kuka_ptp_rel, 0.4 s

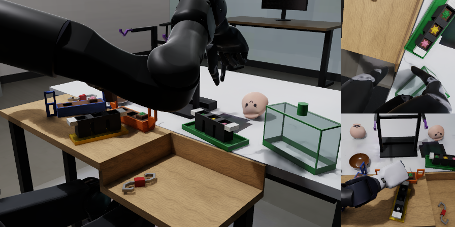R joints -56 -49 26 4 -31 13 65, 523 -304 199, 0 -1 -100, 94 33 0, 35, tips -3 93 169, -5 146 186, -15 93 120, -33 96 122, -55 97 119. L joints -68 41 -84 -26 52 25 -29, 434 23 126, 49 7 -87, 35 -93 12, 26, tips -1 110 159, 0 160 167, 8 104 106, 27 105 107, 46 109 110. Camera -155 -801 418, 67 66 -34, 70 -72 -1

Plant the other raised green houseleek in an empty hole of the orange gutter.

R: GRIP(40.5)
L: PTP_REL {A1 13.84, A2 -7.53, A3 18.42, A4 1.24, A5 16.28, A6 0.01, A7 -19.15}
L: GRIP(15.9)
